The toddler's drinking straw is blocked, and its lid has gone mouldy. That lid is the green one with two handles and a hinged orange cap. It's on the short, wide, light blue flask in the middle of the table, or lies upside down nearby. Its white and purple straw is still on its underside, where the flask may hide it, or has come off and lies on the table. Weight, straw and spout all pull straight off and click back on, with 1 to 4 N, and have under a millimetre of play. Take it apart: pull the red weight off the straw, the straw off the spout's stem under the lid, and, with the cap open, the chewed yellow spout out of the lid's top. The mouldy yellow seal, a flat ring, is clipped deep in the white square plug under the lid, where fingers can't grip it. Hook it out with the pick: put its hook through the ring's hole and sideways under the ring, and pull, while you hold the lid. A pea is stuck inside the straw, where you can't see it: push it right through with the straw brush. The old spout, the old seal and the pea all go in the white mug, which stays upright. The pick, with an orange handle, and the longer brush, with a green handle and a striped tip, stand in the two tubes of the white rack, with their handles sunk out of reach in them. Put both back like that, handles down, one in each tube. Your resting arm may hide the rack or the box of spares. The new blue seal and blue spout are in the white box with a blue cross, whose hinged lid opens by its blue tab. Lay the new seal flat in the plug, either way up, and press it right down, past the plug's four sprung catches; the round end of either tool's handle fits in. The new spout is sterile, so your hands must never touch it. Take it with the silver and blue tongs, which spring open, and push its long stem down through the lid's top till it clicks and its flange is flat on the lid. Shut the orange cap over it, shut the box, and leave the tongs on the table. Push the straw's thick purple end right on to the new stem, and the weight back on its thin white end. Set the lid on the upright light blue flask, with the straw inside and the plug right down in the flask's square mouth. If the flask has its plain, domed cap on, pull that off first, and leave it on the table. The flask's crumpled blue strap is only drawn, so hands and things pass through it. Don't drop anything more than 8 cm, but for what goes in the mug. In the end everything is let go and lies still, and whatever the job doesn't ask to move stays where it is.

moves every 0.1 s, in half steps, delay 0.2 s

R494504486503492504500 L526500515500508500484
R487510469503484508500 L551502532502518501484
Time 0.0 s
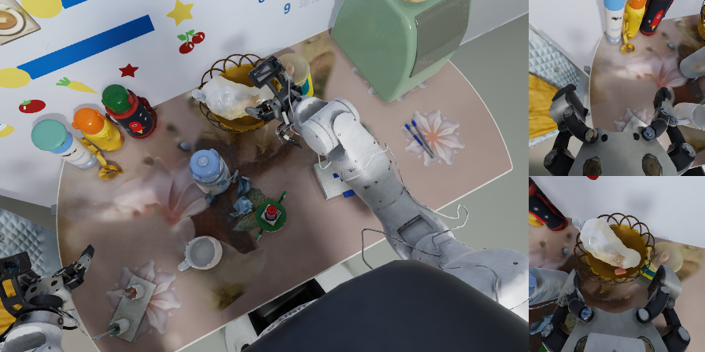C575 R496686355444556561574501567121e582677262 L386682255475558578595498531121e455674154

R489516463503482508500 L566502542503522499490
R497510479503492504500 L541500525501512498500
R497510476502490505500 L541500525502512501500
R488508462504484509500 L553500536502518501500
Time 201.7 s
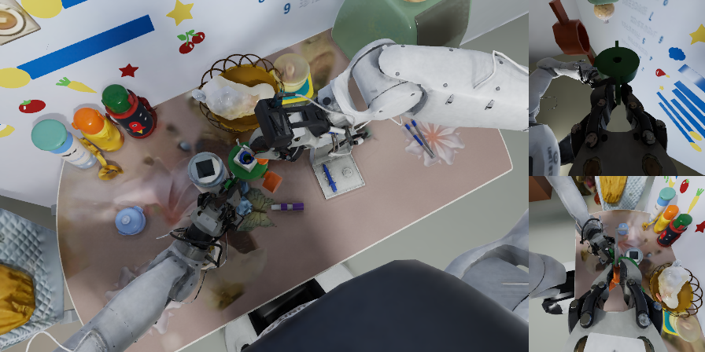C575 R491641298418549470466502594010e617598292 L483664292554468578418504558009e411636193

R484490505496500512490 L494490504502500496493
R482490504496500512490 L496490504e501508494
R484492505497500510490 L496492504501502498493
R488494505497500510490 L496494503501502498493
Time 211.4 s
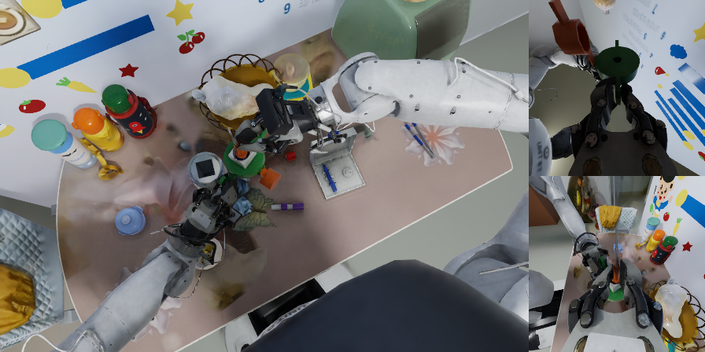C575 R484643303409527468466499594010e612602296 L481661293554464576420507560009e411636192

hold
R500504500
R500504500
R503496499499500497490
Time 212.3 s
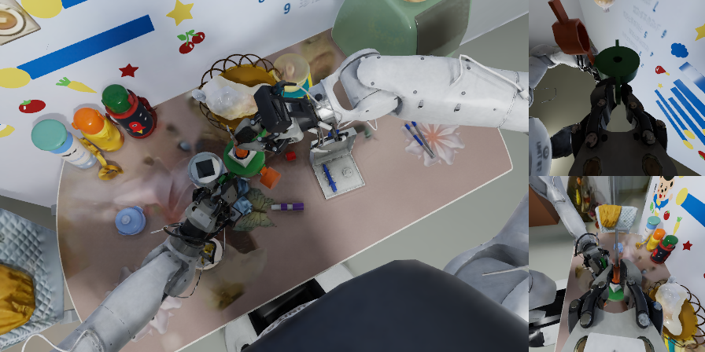C575 R484641303410529468467500594010e613601296 L481660293554463576420507560009e411636192

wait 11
R501504498
R502510496
R504514497
R504514497
R503512499
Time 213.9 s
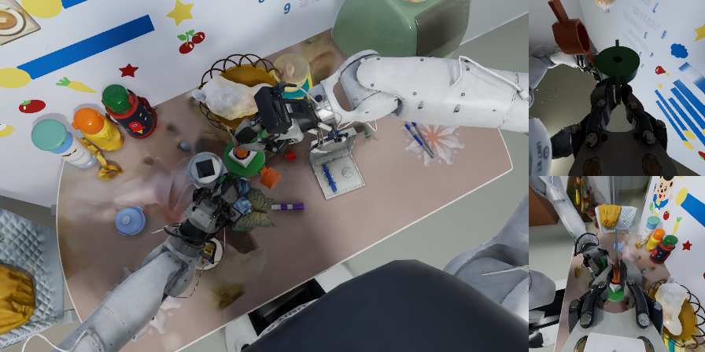C575 R484642302410529469467500594010e613601296 L481660293554464576420507560009e411636192

R503512499
R503514499
R503516499
R504518500
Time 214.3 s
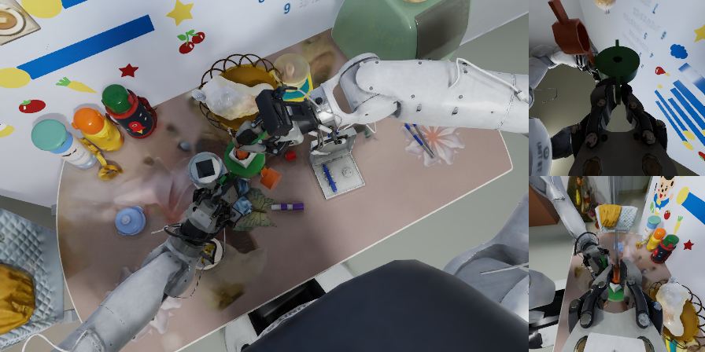C575 R484643302409528468467500594010e613602296 L481660293554464576420507560009e411637192

R500500500500500500490
R500500500 L500496500
hold
hold
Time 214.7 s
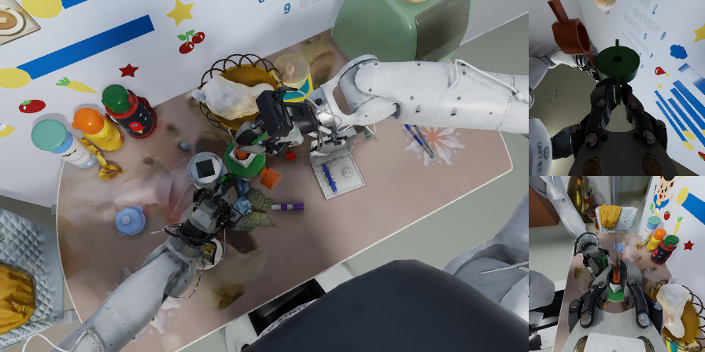C575 R484643302409527468467500594010e613602296 L481660293554464576420507560009e411637192

hold
R502506501
R502510501
R502508501
R502508501
R502508501
R502508501
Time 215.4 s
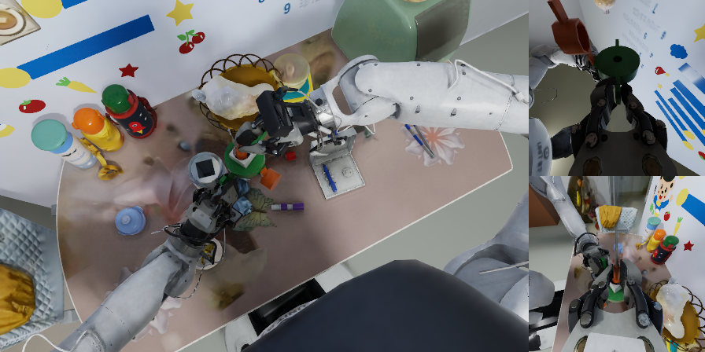C575 R484643302409527468467499594010e613602296 L481660293554464576420507560009e411637192

R502508501
R502508501
R502508501
R502508501
R502502501
R502496501
R502490501499500497490
R502486501
R499490502 L497504501
R499494502 L498506499
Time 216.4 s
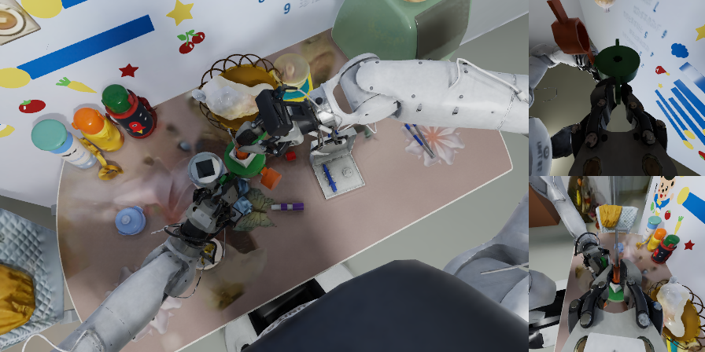C575 R484642302410528468467501594010e613602296 L481659293554463576420507560009e411637192

R499496502 L498506499
R499496502 L500506500
R499496502 L500506500
R499496502 L498506499
R499496502 L498506499
L500508500
L500508500
L500508500
L500508500
L500508500
L500506500
L500506500
hold
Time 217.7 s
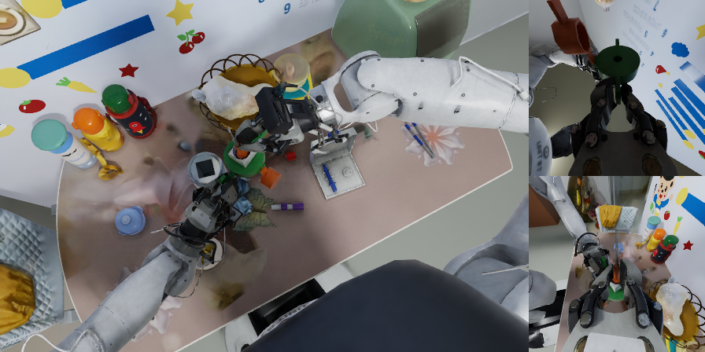C575 R484642302409528468467500594010e613602296 L481659293554463576420507560009e411636192

hold
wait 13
R499490502
R498480504
R499476511
